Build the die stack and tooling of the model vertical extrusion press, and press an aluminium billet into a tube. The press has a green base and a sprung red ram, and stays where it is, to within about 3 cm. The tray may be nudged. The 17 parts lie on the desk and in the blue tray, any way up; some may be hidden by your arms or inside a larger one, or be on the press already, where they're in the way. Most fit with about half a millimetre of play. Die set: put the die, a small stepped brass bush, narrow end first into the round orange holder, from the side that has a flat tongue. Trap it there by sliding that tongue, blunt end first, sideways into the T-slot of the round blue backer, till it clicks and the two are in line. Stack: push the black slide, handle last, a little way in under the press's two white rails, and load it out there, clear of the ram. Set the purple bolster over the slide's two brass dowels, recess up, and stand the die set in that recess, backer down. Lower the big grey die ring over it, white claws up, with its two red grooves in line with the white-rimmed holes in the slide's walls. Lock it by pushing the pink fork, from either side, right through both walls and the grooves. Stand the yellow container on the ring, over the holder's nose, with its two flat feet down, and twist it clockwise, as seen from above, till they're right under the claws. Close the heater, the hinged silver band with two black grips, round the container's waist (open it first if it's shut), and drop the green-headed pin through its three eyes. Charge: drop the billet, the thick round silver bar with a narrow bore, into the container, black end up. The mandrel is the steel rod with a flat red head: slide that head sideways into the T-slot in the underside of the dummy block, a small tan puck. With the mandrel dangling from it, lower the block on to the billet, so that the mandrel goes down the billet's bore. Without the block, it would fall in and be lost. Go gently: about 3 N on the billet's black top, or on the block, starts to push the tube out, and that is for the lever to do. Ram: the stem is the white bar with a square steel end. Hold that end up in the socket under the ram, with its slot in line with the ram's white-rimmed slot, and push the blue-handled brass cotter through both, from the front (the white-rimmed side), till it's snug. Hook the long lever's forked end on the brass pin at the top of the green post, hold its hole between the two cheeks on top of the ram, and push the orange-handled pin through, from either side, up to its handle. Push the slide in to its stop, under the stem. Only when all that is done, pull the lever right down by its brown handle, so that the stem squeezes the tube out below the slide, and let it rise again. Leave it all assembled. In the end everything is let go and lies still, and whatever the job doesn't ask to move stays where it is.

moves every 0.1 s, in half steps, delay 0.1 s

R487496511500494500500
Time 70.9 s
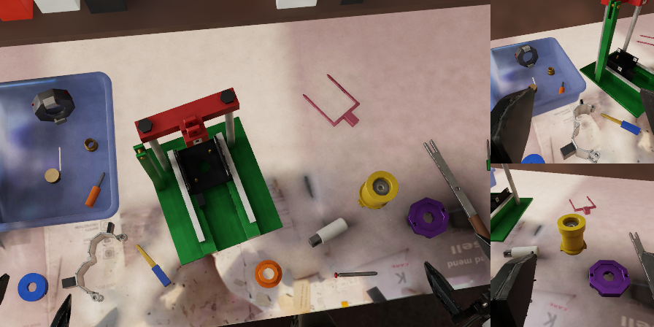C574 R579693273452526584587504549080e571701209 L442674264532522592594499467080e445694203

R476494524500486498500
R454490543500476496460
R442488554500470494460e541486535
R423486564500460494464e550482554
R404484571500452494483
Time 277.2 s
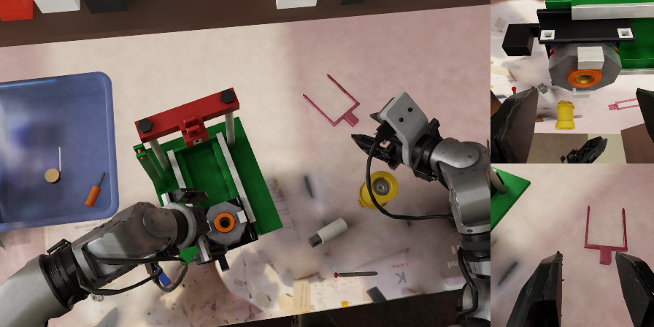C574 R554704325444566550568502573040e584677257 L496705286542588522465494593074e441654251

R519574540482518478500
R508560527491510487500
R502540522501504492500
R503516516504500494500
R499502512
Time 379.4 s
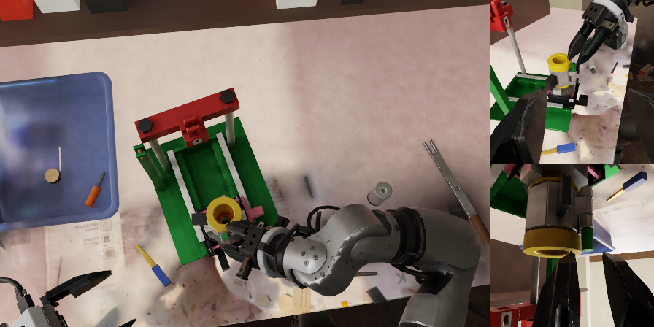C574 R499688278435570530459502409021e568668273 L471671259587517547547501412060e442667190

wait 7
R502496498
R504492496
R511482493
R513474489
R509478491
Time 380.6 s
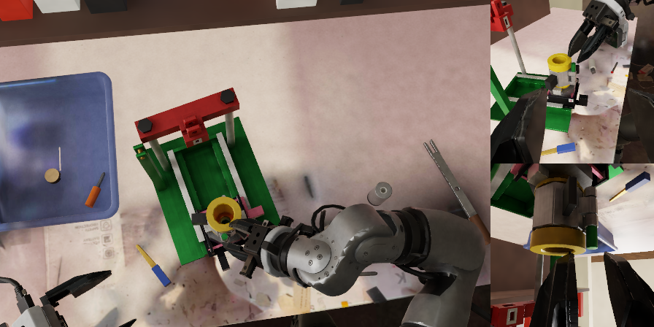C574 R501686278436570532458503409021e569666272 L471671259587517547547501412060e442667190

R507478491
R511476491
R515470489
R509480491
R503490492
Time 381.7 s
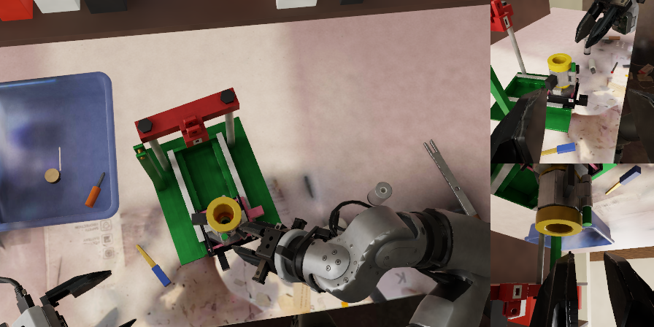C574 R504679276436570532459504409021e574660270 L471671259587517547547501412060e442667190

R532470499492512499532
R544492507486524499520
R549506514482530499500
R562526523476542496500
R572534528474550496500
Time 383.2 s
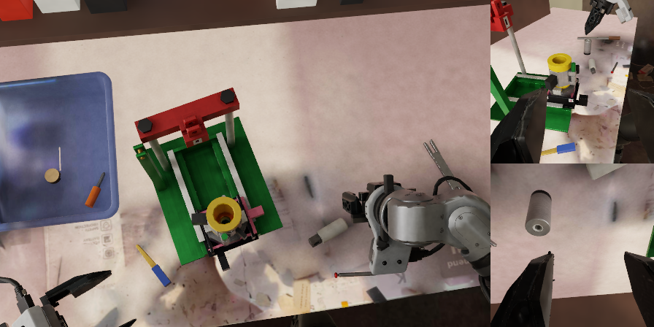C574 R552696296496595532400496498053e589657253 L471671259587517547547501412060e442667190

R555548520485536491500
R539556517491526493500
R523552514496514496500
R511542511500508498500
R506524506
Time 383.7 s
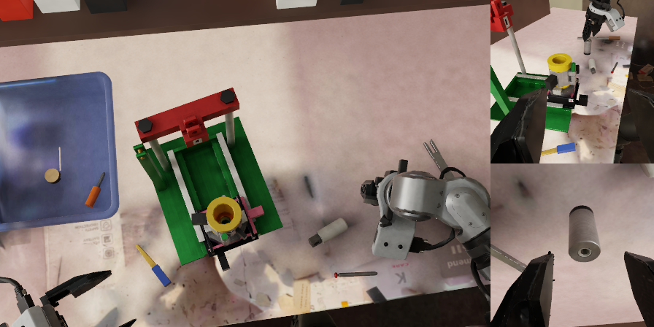C574 R559707299505597525401501516053e588661255 L471671259587517547547501412060e442667190

R502510504
hold
hold
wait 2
R500506502
R500512504
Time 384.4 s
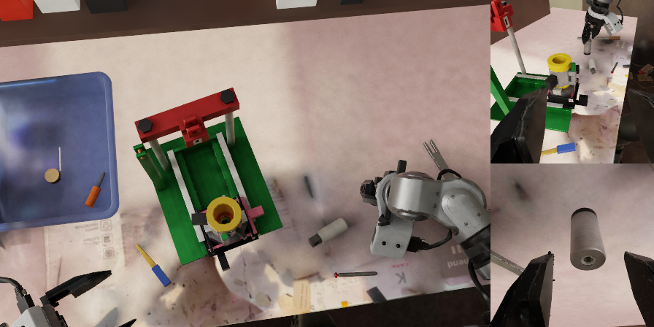C574 R559708299506597525401502516053e588662255 L471671259587517547547501412060e442667190

R502516504
R502514502
R502512502
R500512502
R502512502
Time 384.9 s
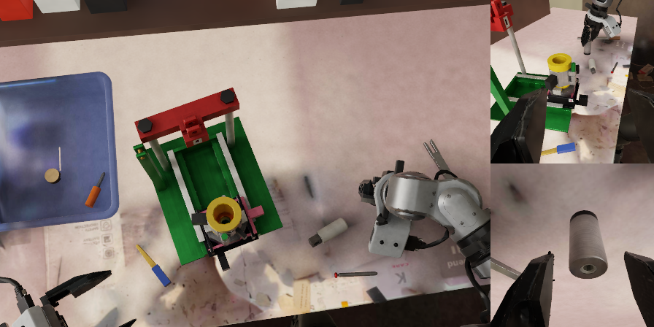C574 R559711300506597525401501516053e588664256 L471671259587517547547501412060e442667190

R502512500
R502512502
R500512502
R500512502
R502508500
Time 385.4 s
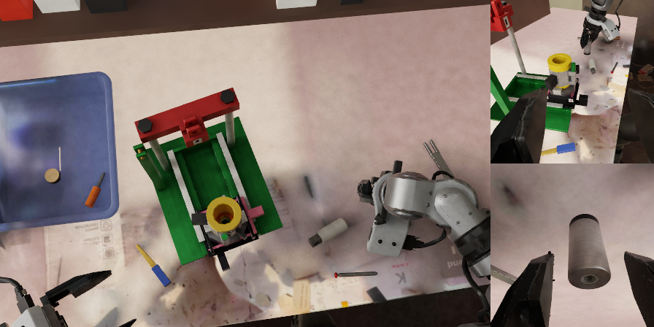C574 R559713301506597525401501517053e587665256 L471671259587517547547501412060e442667190

R502508500
R500510502
R500508500
R500508500
R502506500
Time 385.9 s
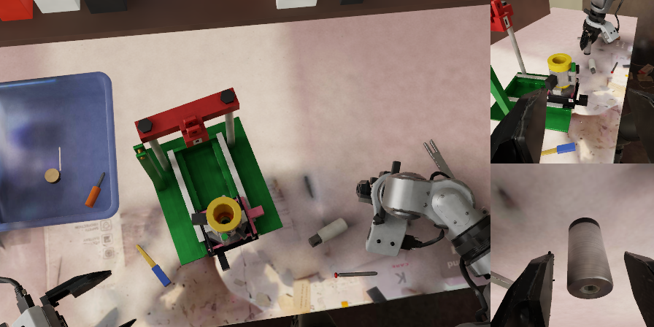C574 R559715301505597525401501517053e587666256 L471671259587517547547501412060e442667190

R502504500
hold
hold
hold
R500502498502500500460
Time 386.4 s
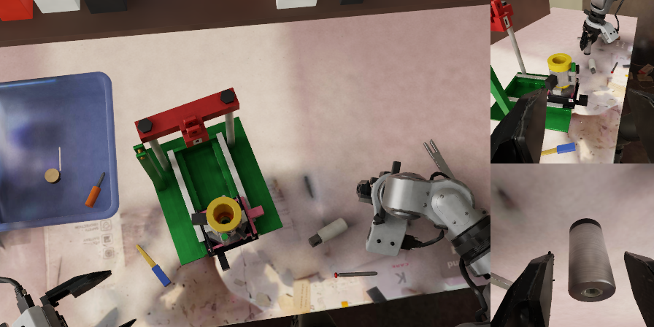C574 R559715301506597525401501517053e587666256 L471671259587517547547501412060e442667190

R500502500502500500460
R500500500502500500460
R500496502502500500473
R500496502500500500472
R500496502500500500472
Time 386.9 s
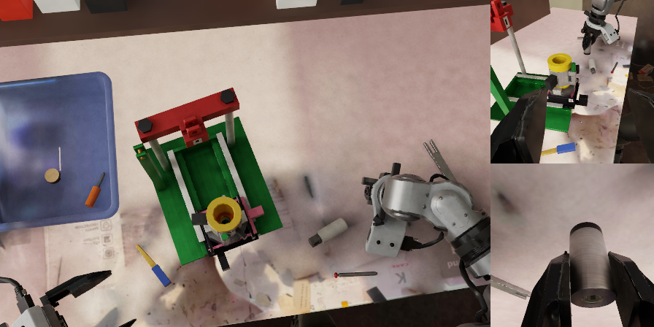C574 R560716301506597525401501517028e587666256 L471671259587517547547501412060e442667190

hold
R498496502
R498496502
R498496502
R500496502
R500496502
R500496502
R500496502
R500496502
R500496502
R500496502
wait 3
R500480502 L500510506508502497500
R500464502 L501518512516504495500
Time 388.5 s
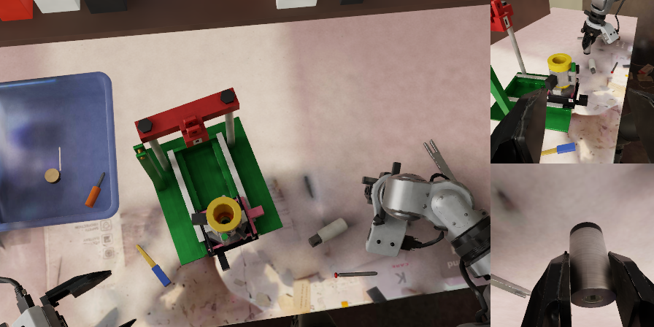C574 R560715301506596526401502517028e587665256 L471672259587516546547501412060e441669191

R492436497502502504490 L502534524529508494494
R487422493503504508490 L501546534533508495494
R463410483510516521490 L502550554532516505500
R444408475515526533490 L505550569527524516500
R428410472516534545490 L516536581520528530500
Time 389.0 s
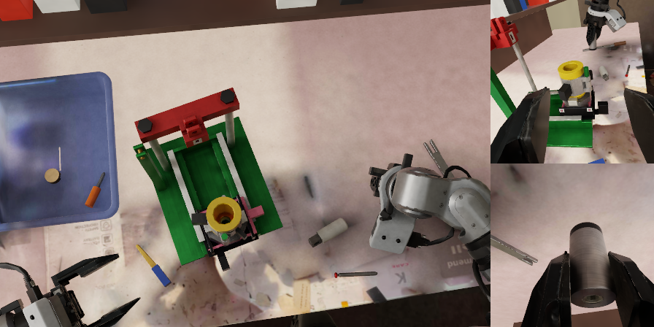C574 R556697300501594533403492525028e589659253 L472678269592506540537524410055e438677201

R420416470514536553490 L525524584515528535500
R416428471505536561490 L542502578513524537500
R416436473499534566490 L553490568513518535500
R418446477489532567490e501486492 L572478550514512529500
R419450480485530567490e498492502 L585474539514506523500
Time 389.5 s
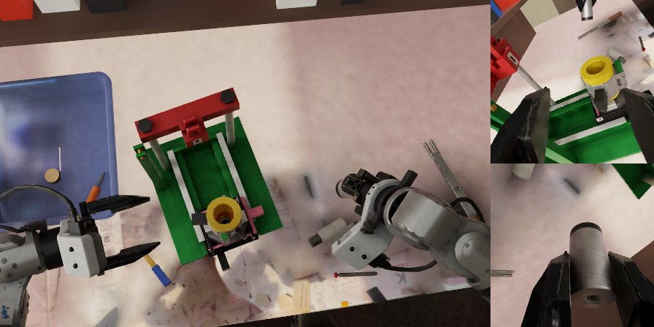C574 R540681294471586541424453545028e590654249 L482675285594524525512545412055e432674224

R415458483479528565490 L588486527511504517500e508502555
R415466483475524564490 L580498522509502513500e510514553
R410472491477522556490 L561510519504500506500
R412480495478522548490 L545514516502498506500
R414494501481520535490 L523510510
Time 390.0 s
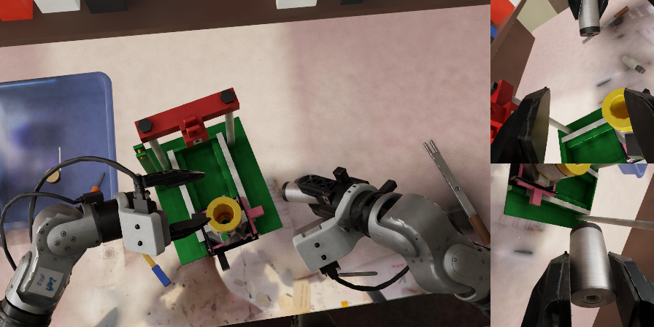C574 R520671291440571537459433561028e586655256 L498674290593528525507551414055e434674235

R425510506482520523490 L510502503
R445516510489516513490 L502496502
R461516511491514507490 L502492500
R483512509496510504490 L502492502
R494508506498506502490 L502492502
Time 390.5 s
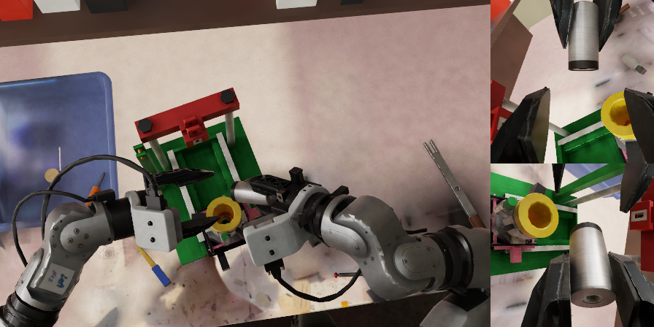C574 R508673291435566537472434570028e577658267 L499675291592529525507550414055e434675236

R502506506 L502492500
R500504504 L502490500506500502500
R500504504 L502490500506500502500
R500504502 L500490502
R500504502 L500490502
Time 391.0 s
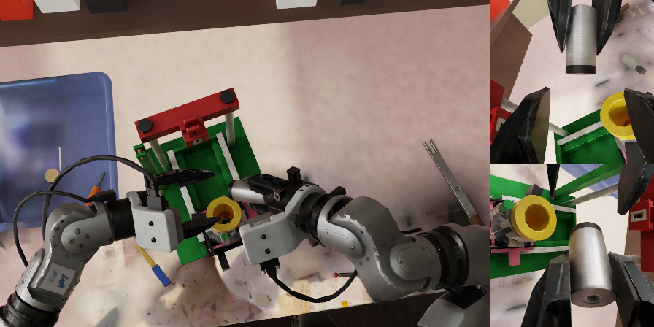C574 R508673291435566538473434570028e576658268 L499676290592530525507550414055e434675236

R500504502 L500490502
R500504502 L500490502
R500504502 L500490502
R500504502 L500492502
R500504502 L500494500
R500504502
R498504502
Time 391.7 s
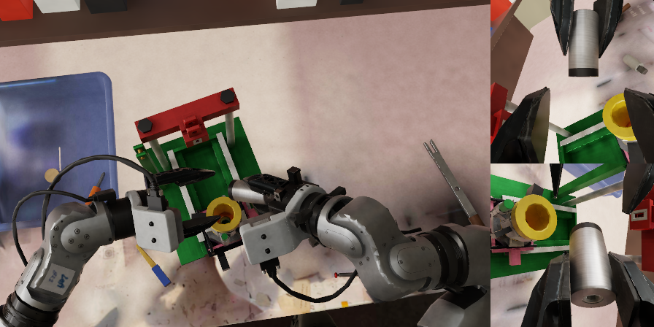C574 R508673291435566537474434570028e576658268 L499674291592530525507551415055e434674236

hold
hold
hold
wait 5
L506502502
L510504503
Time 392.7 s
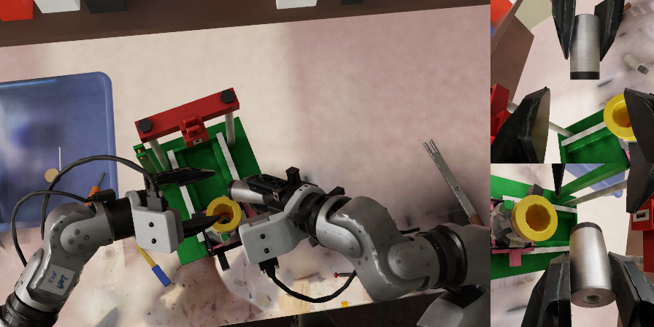C574 R508673292435566538474434570028e576658268 L499674291592530526507552415055e434674236

L514508503
L514510501
L514508503
L512508501
L512508501498500502500
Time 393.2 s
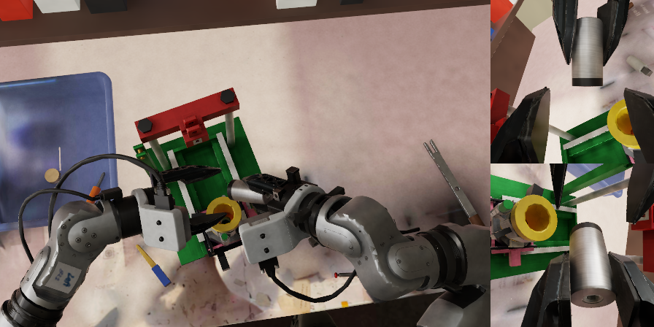C574 R508673292435566538474434571028e576658268 L502674292592530526507553415055e435675238

L512508501
L510506501
L510508501
L510508501
L512506501
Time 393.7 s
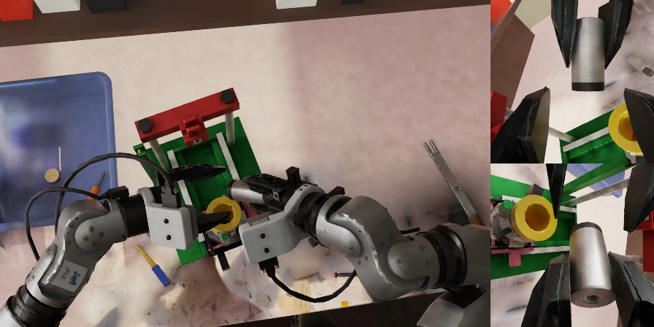C574 R508673292435566538474434571028e576658268 L503675292591531527507553415055e435675239

L510506501
L512506499
L512508501498500502500
L512506501
L510506501
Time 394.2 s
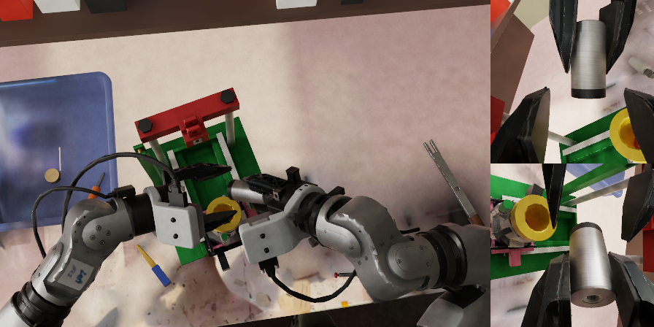C574 R508673292435566538474434571028e576658268 L505675293591532527507553415055e436675241

L510508499
L508506499
L506504498
L504504498
L504504498
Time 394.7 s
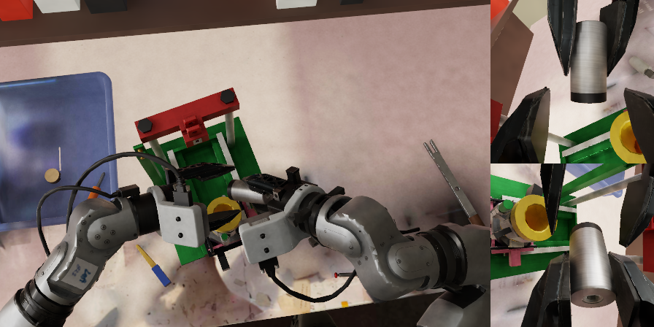C574 R508673292435566538474434571028e576658268 L506676293591532527507552415055e436675241

L504504498
L504504498
L504504498
L504504498
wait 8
L500500500500500500460
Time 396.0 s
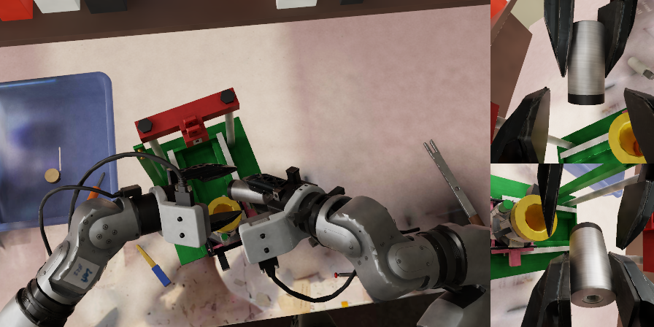C574 R508673292435566538474434571028e576658268 L506676293591532526506552415055e436676242

L500500500500500500460
L500500500500500500460
L500500500500500500474
L500500500500500500474
L500500500500500500474
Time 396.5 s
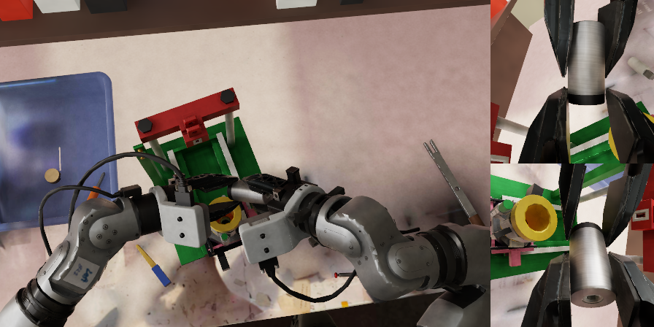C574 R508673292435566538474434571028e576658268 L506676293591532526507552415027e436676242

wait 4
R500500500500500500514
R500500500500500500512
R500500500500500500511
hold
hold
hold
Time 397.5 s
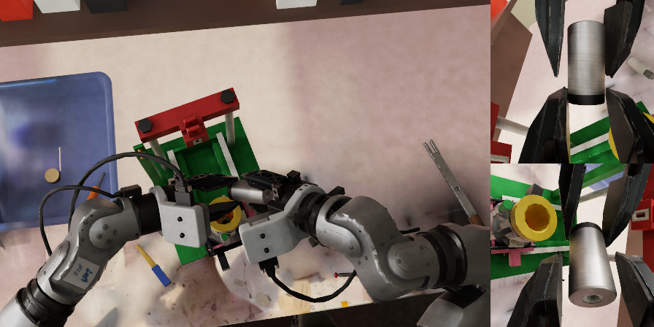C574 R508673292435566538474434571039e576658268 L506676293591532526506552415027e436676242

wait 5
R502494496
R503490492
R505480482
R506474474
R511466467
R513462463
R513460465
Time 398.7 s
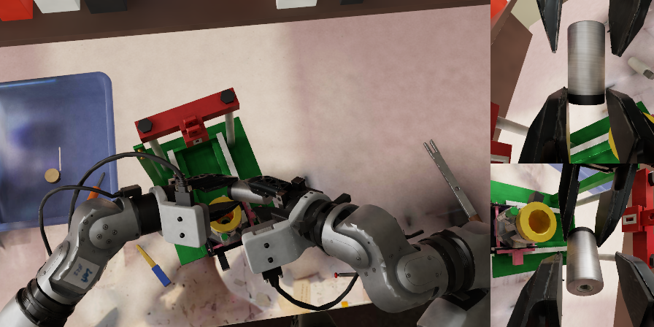C574 R509667287435565538474433570039e576655268 L506676293591532526506552415027e436676242

R511460469
R512466473490498503520e516468481
R514472475483496509520e526484474
R514486479474490518512 L500498500508502503490
R510496481470484526500 L498498500516504503490
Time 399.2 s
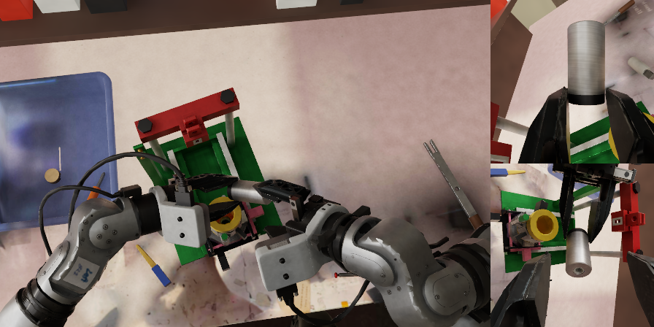C574 R512660282431565533476437574058e579652264 L506676293591532527506553415027e436676241

R515502487461484535500 L498498498527510508490
R517496487461482541500 L496494498537512509490
R525498490456486547500 L494490498549516514490
R529496490456492549500 L492490497557518517490
R535506491456502551500 L494488498565522519490
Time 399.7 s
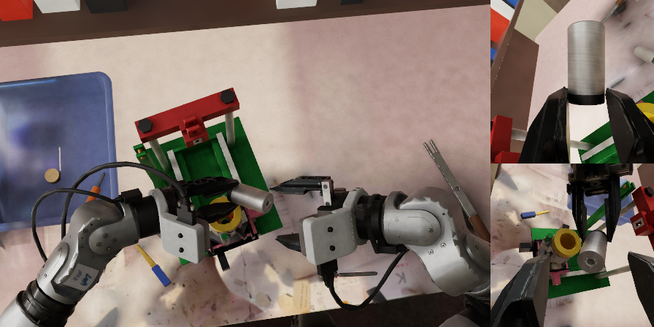C574 R518665282413549508487462591058e586668256 L506676291591532526493574433027e436678241

R541512491458510549500 L492490497567522521490
R543526489467520539500 L492490497566522525490
R543532489473524532500 L490492495566522527490e511514513
R539556485480528522500 L492492495564522531490e511512517
R538572481485530517500 L492490497564520531490
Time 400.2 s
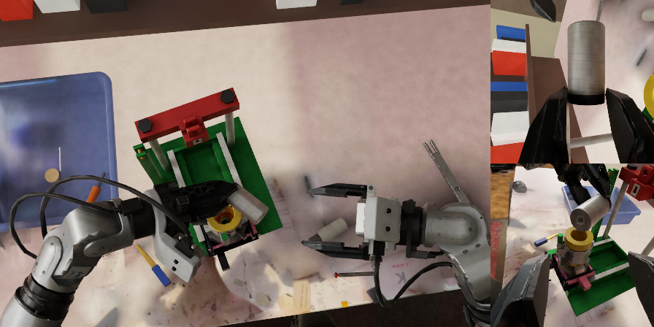C574 R529675282404524514512492599058e588685240 L505675290590536526470593478027e438679243

R531578482491528507500 L490490497563518535490
R523570484496522504500 L490492495561518535490
R513552485500512502500 L492492495561516539490
R505542482500506502500 L492492497559514539490
R497522486 L492492497559512541490
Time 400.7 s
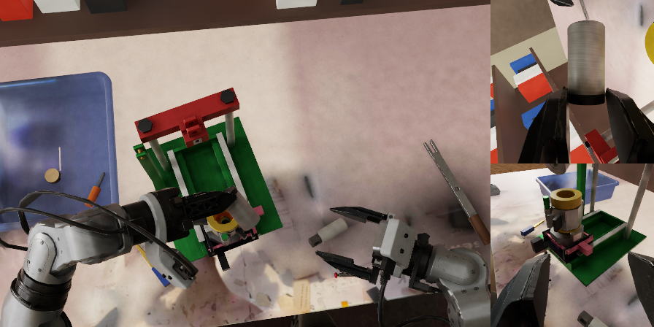C574 R536691280408521533533499594058e585694222 L503674289582547533444579525027e439678246

R493508487 L494492496557512541490
R491498487500494500500 L494490494557510545490
R491496487500494502500 L494492494557506545490
R491496487500494502500 L492494495554502548490
R489496487500494502500 L492494497552500548490
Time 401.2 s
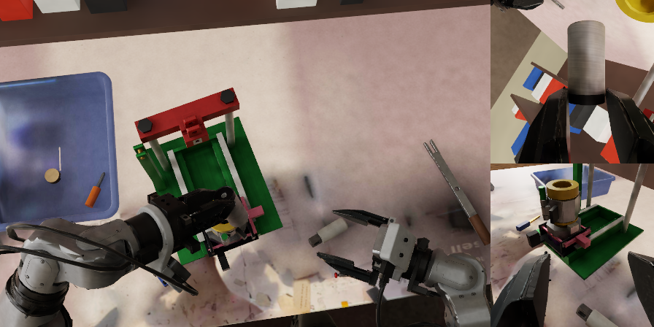C574 R536693280408522534534499594058e584694220 L501673289568554549427540556027e439674248

R491496487500494502500 L492496497547498544490
R491496487500494502500e508488497 L492502497541496539490
R491496487500494502500e508488497 L492514499531494533490
R489496487498494502500 L494522500526496526490
R489494487498494504500 L496532502515496515490e506526502
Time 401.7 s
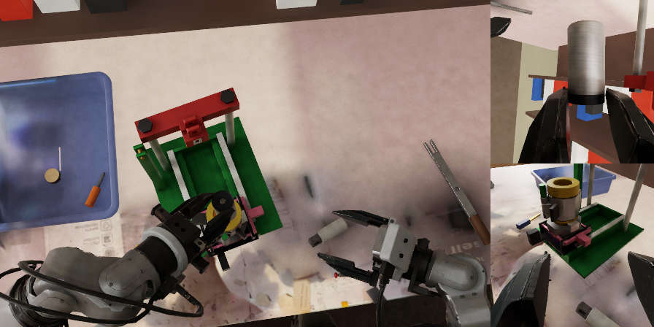C574 R536693280409523534534498594058e585693220 L500673288554554565422503562027e439671249

R489496487498494504500 L498534504507498507490
R489496485498492504500 L498520504
R489496487498494504500 L496506506
R489496487500494502500 L496498504
R489494487500494502500 L498500504
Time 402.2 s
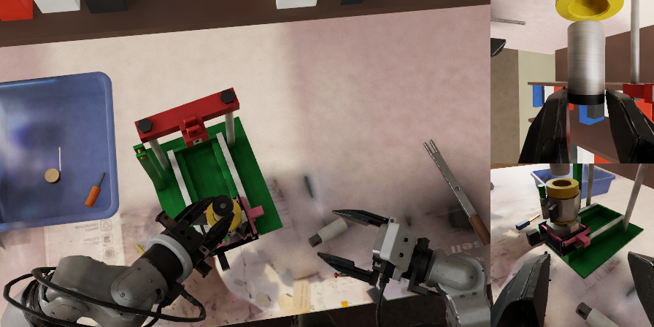C574 R536693280409522534534498594058e585693220 L500677288551553568422496562027e440676249

R489494485500492502500
R489494485500492502500
R489494485500494502500
R489494487500494504500
R489494487500494504500
R489494487500494504500
R489494487500494504500
R489494487500494504500
R489496487500494502500
R489496487500494502500 L500504500
R491496487498494502500 L500506500
R491496489498494502500 L500508500
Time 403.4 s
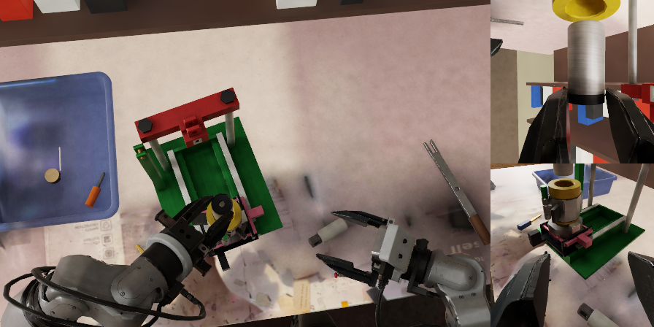C574 R536693279408522533534498594058e585693220 L500678288551553568421497561027e440676249

R493496489498494502500 L500508498
R493496491 L500508498
R493496491 L502508498
R493496491 L502508498
R493498491 L502508496
